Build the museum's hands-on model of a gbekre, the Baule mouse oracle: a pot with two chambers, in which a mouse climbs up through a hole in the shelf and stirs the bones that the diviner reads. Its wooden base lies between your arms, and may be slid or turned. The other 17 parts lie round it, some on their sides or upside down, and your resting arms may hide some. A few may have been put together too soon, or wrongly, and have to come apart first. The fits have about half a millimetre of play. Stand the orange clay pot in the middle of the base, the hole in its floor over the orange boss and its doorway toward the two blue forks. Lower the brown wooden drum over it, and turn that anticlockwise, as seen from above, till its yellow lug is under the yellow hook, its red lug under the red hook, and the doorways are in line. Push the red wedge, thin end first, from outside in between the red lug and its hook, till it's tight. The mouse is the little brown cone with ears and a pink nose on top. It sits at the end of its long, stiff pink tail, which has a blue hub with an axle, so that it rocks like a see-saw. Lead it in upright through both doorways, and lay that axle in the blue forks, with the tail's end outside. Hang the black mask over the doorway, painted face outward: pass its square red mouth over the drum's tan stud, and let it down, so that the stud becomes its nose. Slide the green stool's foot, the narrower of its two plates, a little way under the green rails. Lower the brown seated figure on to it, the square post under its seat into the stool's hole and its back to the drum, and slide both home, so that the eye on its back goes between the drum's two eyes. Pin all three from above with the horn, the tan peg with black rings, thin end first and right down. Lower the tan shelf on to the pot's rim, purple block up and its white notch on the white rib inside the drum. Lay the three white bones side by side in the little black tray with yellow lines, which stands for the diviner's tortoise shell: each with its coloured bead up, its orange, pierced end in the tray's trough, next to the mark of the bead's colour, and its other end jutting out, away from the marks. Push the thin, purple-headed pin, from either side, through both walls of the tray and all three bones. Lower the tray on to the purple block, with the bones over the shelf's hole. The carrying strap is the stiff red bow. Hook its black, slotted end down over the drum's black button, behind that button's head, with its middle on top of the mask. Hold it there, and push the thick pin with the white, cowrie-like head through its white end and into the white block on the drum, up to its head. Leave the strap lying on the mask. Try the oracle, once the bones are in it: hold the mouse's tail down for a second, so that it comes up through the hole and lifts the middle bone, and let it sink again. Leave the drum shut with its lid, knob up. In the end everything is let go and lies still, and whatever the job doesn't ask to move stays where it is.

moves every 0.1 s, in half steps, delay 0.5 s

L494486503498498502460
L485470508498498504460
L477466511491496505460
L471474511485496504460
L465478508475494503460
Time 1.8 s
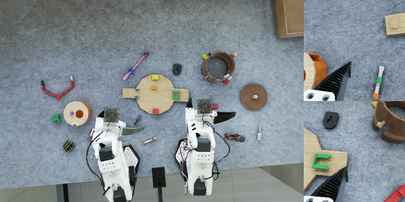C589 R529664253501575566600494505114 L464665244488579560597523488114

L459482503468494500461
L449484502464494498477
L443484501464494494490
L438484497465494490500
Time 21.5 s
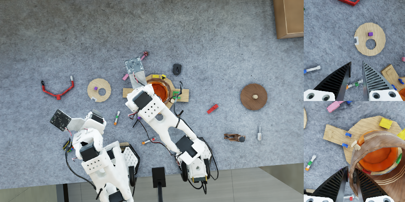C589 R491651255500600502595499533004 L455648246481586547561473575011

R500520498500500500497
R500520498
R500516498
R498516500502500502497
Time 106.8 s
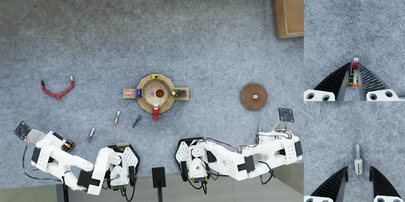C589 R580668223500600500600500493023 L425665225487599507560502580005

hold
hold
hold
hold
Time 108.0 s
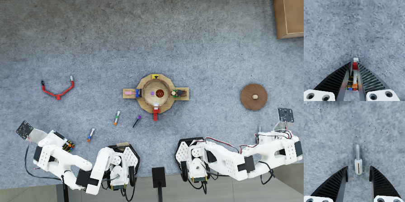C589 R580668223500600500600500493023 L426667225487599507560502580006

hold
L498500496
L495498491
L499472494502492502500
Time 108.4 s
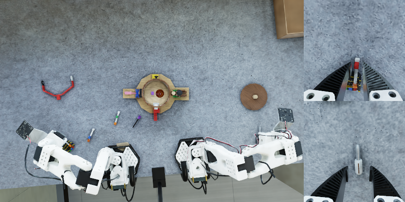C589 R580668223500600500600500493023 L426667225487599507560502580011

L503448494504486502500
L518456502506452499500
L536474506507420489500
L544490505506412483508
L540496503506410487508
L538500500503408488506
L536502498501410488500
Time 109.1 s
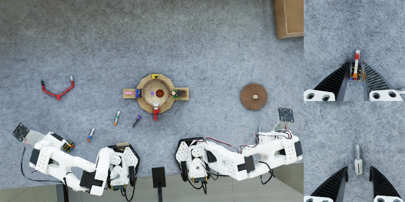C589 R580668223500600500600500493023 L427662225488599507551500586011

L536506498501412488500
L537510496499412490500
L532516498499416492500
L526520499499420494500
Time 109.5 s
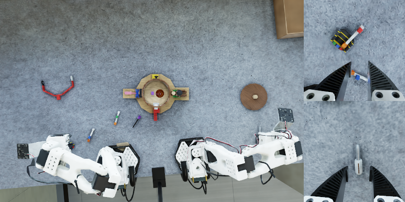C589 R580668223500600500600500493023 L434659225495600505476494597019

L518528498498450496500
L510534499498476498500
L504518500500490500500
L498502500
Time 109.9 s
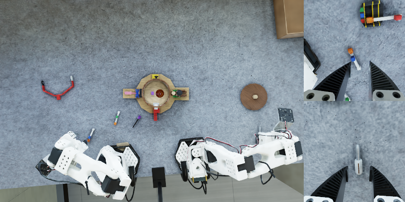C589 R580668223500600500600500493023 L441661225500600503421498561019

hold
hold
hold
hold
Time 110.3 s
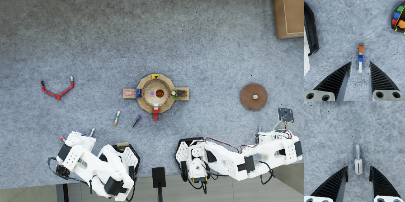C589 R580668223500600500600500493023 L443665224501600502408500539019

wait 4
L502510498
L504518498498498498500
L502520496498496498500
L501516494500496500500
L494506499
L485498504502502502500
L489498505502502502481
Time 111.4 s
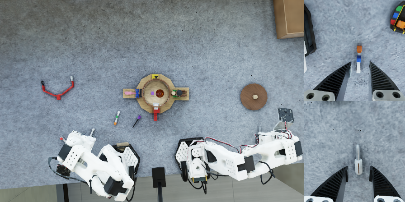C589 R580668223500600500600500493023 L443666224501600503408500539019

L500500500500500500481
L502502498500500500491
hold
hold
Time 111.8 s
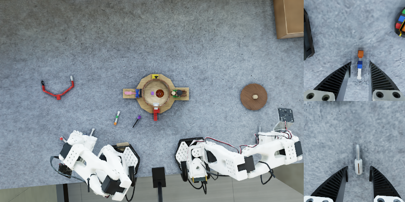C589 R580668223500600500600500493023 L442668225501600502408500539019

hold
L486476496500478500497
L472452495502454500497
L455456487504422502497
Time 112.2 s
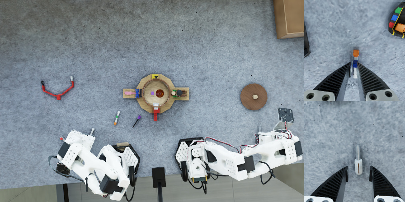C589 R580668223500600500600500493023 L442668225501600503408500539004

L448474478502400500497
L449488470502394496497
L452494464502394496497
L458502465502406496497
L460508467502420498497
L480522478500452496497
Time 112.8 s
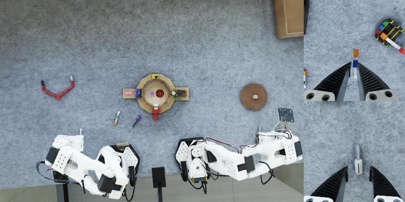C589 R580668223500600500600500493023 L435661223497600504400497498004

L497532490500478496497
L502520498500494498497
L502504500
hold
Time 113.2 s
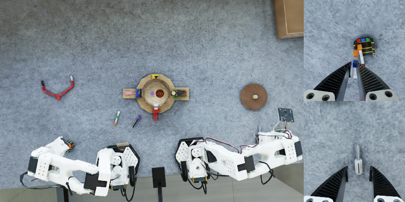C589 R580668223500600500600500493023 L426660215498600503427501432004

hold
hold
hold
L502504500500502498496
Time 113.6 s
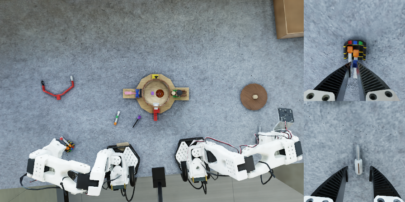C589 R580668223500600500600500493023 L424664213498600503438501421005

L504508500
L504512500
L504514500
L504510504
L503506510500502500496
L503504506
L504502502
hold
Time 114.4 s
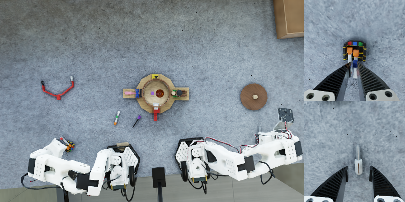C589 R580668223500600500600500493023 L424665213498600503438501421005

hold
hold
hold
L500502500500500500514
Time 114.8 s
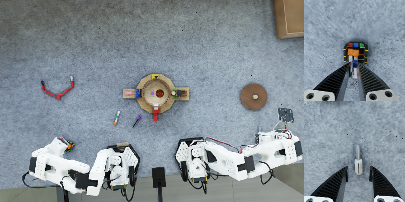C589 R580668223500600500600500493023 L424666214498600503438501421005

L500502500500500500507
hold
hold
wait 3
L502496502
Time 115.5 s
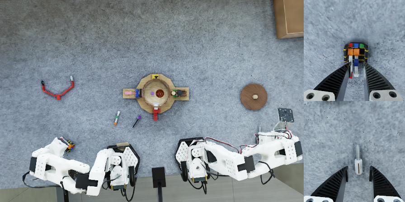C589 R580668223500600500600500493023 L424666214498600503438501421012

L505494505
L505472511500516500500
L502450514500534504500
L510460533499572506500
L527482547498602500500
L535492548498612500508
L535494544498612502509
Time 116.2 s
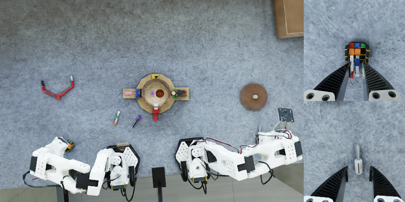C589 R580668223500600500600500493023 L425666214499600503437502422011

L537494543500610502506
L540494541500610502500
L542496535500612502500
L543498531498612502500
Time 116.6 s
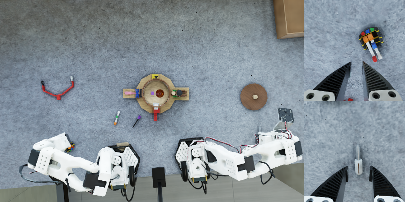C589 R580668223500600500600500493023 L429659223500600503402500480013

L545500527498610500500
L545500525500610502500
L546500519500610502500
L547500516500612502500
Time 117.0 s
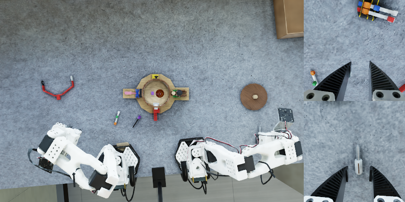C589 R580668223500600500600500493023 L437659233500600503419498559019

L547502512500610500500
L549504508500610500500
L545504507502608502500
L543504509505612505500
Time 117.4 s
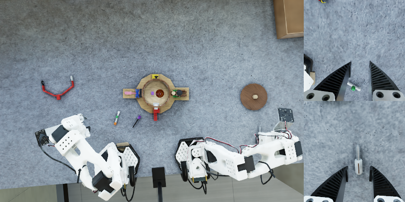C589 R580668223500600500600500493023 L446659238501600502478498598019

L542506503504610502500
L542508499502610502500
L541512495502606502500
L537514492500600502500
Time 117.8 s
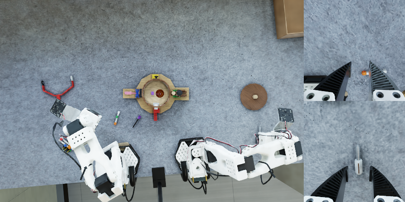C589 R580668223500600500600500493023 L456659240502600501558498582019

L525522493498566500500
L513528493498534500500
L504516496500514500500
L500502502500502500500
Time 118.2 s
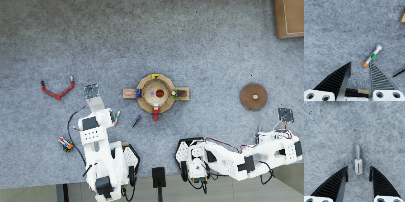C589 R580668223500600500600500493023 L465661239502600500599498513019

L500496504
hold
hold
hold
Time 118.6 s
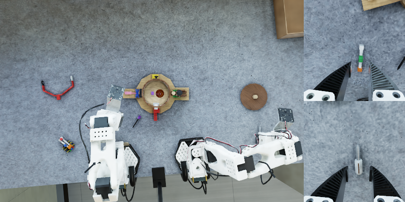C589 R580668223500600500600500493023 L469665238502600501596498471019

hold
hold
hold
hold
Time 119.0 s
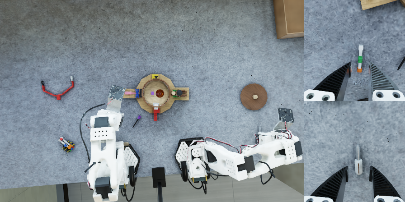C589 R580668223500600500600500493023 L469665238502600500596498471019

hold
L500510496
L501520494498500500500
L501522494
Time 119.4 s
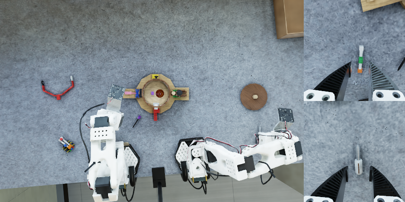C589 R580668223500600500600500493023 L469665239502600501596498471019

L500516496
L507508493
L511502489
L507500495498498500481
L500500500500498500481
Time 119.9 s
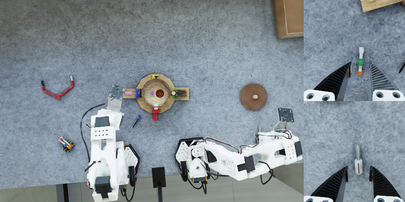C589 R580668223500600500600500493023 L469667239502600501596498471019

L500500500500498500491
hold
hold
hold
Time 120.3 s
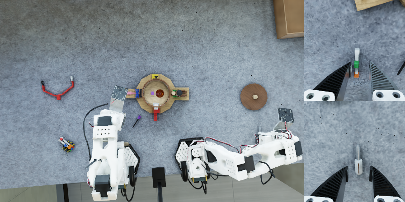C589 R580668223500600500600500493023 L471668238502600500595498470015

L479474510504486500496
L457448519508470501496
L419454519508442501496
L393472506500426500496
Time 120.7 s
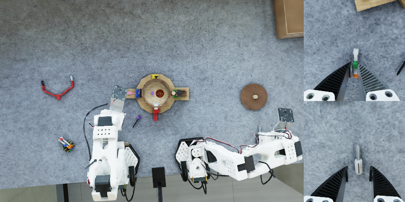C589 R580668223500600500600500493023 L471668238502600500596498471005

L385486481496422498496
L386490462498422498496
L398496442498426498496
L406500427500428498496
L423510420500436500496
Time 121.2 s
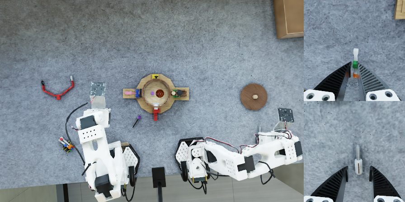C589 R580668223500600500600500493023 L456660241501600504600499508005

L435516420502444502496
L466528446500466500496
L491536473498484496496
L501522490498496496496
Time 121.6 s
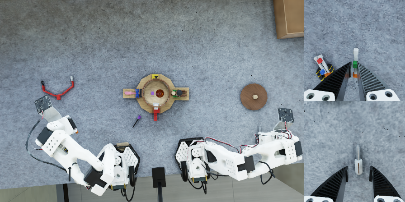C589 R580668223500600500600500493023 L434659231500600504581498559005

L500504498
hold
hold
hold
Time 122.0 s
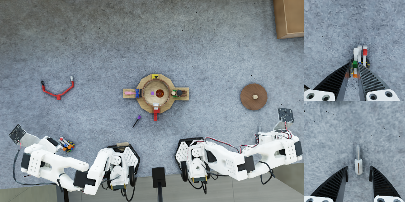C589 R580668223500600500600500493023 L426662221498600504563498578005

hold
L500504496
L502510496500500498496
L502512496
L504514496
L502512496
L504512496
L502506498
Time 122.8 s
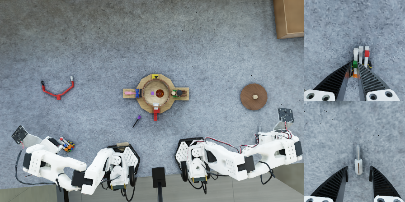C589 R580668223500600500600500493023 L426664220499600503562498578005

L502500500500500500496
hold
hold
hold
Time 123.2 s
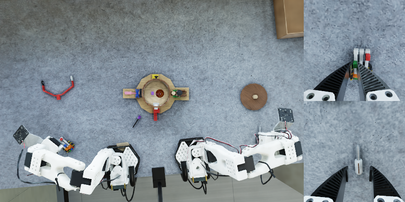C589 R580668223500600500600500493023 L426666220500600503562498578005

hold
L502504496500496498496
L503506494500492498496
L502502498500496500496
L500498500500502500496
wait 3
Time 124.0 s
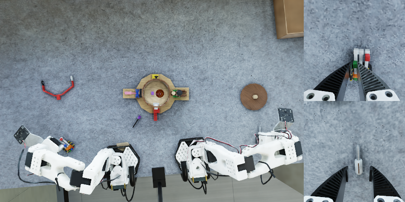C589 R580668223500600500600500493023 L426667220500600503562497578005

hold
L500500500500498500514
L500500500500500500506
hold
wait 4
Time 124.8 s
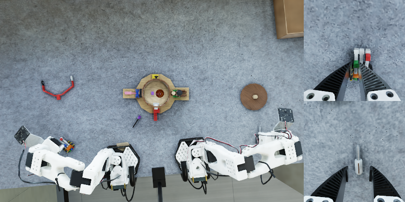C589 R580668223500600500600500493023 L426667220500600503562497579012

L498500498
L498498496
L499472506500504502500
L502450518502508504500
L528458556502530504500
L556480589498552498500
L578492590496560496510
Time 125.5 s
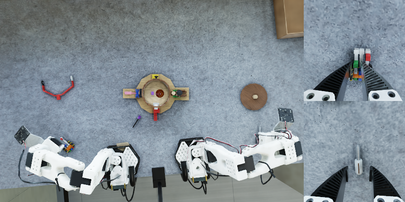C589 R580668223500600500600500493023 L426667220500600503562497579010

L587496579498562498510
L595500566500562500507
L602502558502564502500
L608504537502564502500
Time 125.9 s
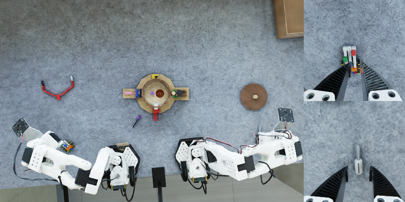C589 R580668223500600500600500493023 L431660230501600503576498564010

L615506519500566500500
L615508495498566500500
L615512481500568500500
L603518466500566500500
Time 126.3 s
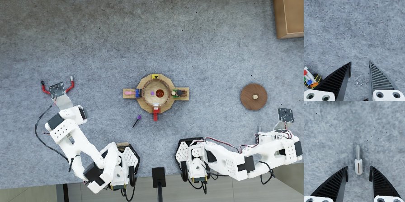C589 R580668223500600500600500493023 L451660244502600501597497524019

L590522454500562500500
L554528466498540500500
L524532481498520502500
L509516493
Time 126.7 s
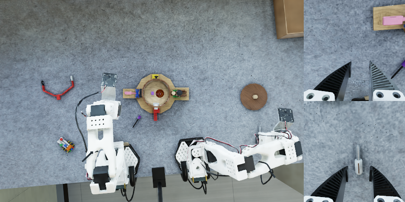C589 R580668223500600500600500493023 L474661244502600499597498476019

L502502498500502500500
hold
hold
hold
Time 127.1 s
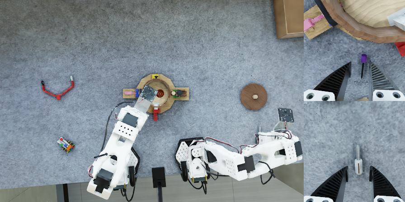C589 R580668223500600500600500493023 L486666238502600500586498448020

hold
L500510498
L500520496498500502500
L500522496
L500518496
L504508496500500500500
L509500495502500498500
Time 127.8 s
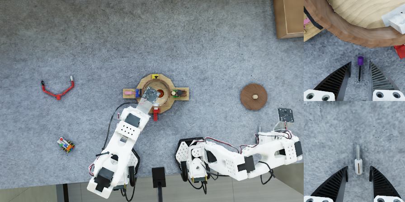C589 R580668223500600500600500493023 L487667238502600501585498448020

L506500497502500498481
L500500498500500500481
L500500500498500500490
L500500500500500500494
